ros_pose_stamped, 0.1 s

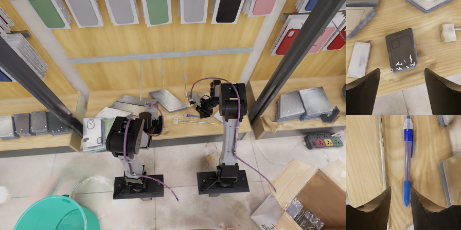R 396 -143 206, 3 58 -82, 98 -17 -9, 27. L 322 127 268, 78 -19 -59, -24 -97 0, 65. Camera -180 24 1282, 48 0 -88, -5 -100 -2
right_pose: {position: {x: 0.3958, y: -0.1433, z: 0.2060}, orientation: {x: -0.738, y: -0.603, z: -0.204, w: 0.225}}
right_gripper: {position: 0.0274}
left_pose: {position: {x: 0.3223, y: 0.1270, z: 0.2682}, orientation: {x: 0.886, y: -0.109, z: 0.448, w: 0.052}}
left_gripper: {position: 0.0649}

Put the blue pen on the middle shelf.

right_pose: {position: {x: 0.3652, y: -0.1657, z: 0.2695}, orientation: {x: -0.754, y: -0.583, z: -0.232, w: 0.195}}
right_gripper: {position: 0.0354}
left_pose: {position: {x: 0.3224, y: 0.1269, z: 0.2684}, orientation: {x: 0.886, y: -0.108, z: 0.448, w: 0.052}}
left_gripper: {position: 0.0658}
